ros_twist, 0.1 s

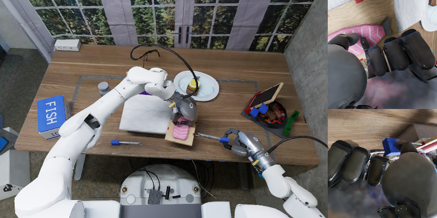R 345 -286 108, 26 62 -73, -91 41 2, 13, tips -51 -149 233, -51 -172 233, -25 -143 134, -4 -144 128, 9 -151 122. L 423 -94 118, 12 24 -96, 26 -94 -20, 4, tips -74 152 216, -73 162 217, -40 140 131, -21 144 128, -4 149 121. Camera -2 -2 986, 50 -2 -86, -1 -100 1

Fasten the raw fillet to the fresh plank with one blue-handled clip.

right_twist: {linear: {x: 0.002, y: 0.017, z: 0.001}, angular: {x: 0.00, y: 0.00, z: 0.00}}
right_gripper: {position: 0.000}
right_thumb: {thumb_x: 0.000, thumb_y: 0.000, thumb_z: 0.000}
right_index: {index_x: 0.000, index_y: 0.000, index_z: 0.000}
right_middle: {middle_x: 0.000, middle_y: 0.000, middle_z: 0.000}
right_ring: {ring_x: 0.000, ring_y: 0.000, ring_z: 0.000}
right_little: {little_x: 0.000, little_y: 0.000, little_z: 0.000}
left_twist: {linear: {x: 0.000, y: 0.000, z: 0.000}, angular: {x: 0.00, y: 0.00, z: 0.00}}
left_gripper: {position: 0.004}
left_thumb: {thumb_x: 0.000, thumb_y: 0.000, thumb_z: 0.000}
left_index: {index_x: 0.000, index_y: 0.000, index_z: 0.000}
left_middle: {middle_x: 0.000, middle_y: 0.000, middle_z: 0.000}
left_ring: {ring_x: 0.000, ring_y: 0.000, ring_z: 0.000}
left_little: {little_x: 0.000, little_y: 0.000, little_z: 0.000}
